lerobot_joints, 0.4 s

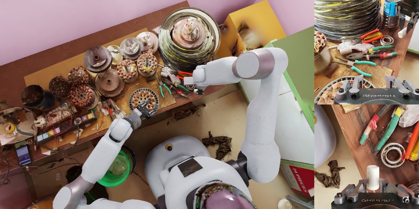R joints 51 71 -141 103 96 -27 -12, 377 -289 484, -6 -11 -99, 90 -44 -1, 24. L joints 26 -35 36 -114 -49 38 16, 412 -11 572, 25 -69 -68, -94 -34 0, 43. Camera 231 59 1735, 14 -7 -99, -44 -90 0
{"right_j1.pos": 51.0, "right_j2.pos": 71.4, "right_j3.pos": -140.5, "right_j4.pos": 103.3, "right_j5.pos": 96.0, "right_j6.pos": -26.8, "right_j7.pos": -11.6, "right_grip.pos": 23, "left_j1.pos": 26.1, "left_j2.pos": -35.4, "left_j3.pos": 36.1, "left_j4.pos": -114.1, "left_j5.pos": -48.6, "left_j6.pos": 38.2, "left_j7.pos": 15.6, "left_grip.pos": 42}

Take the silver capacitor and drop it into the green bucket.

{"right_j1.pos": 56.4, "right_j2.pos": 74.4, "right_j3.pos": -139.0, "right_j4.pos": 107.8, "right_j5.pos": 100.1, "right_j6.pos": -28.4, "right_j7.pos": -11.2, "right_grip.pos": 0, "left_j1.pos": 26.1, "left_j2.pos": -35.4, "left_j3.pos": 36.1, "left_j4.pos": -114.1, "left_j5.pos": -48.6, "left_j6.pos": 38.2, "left_j7.pos": 15.6, "left_grip.pos": 41}
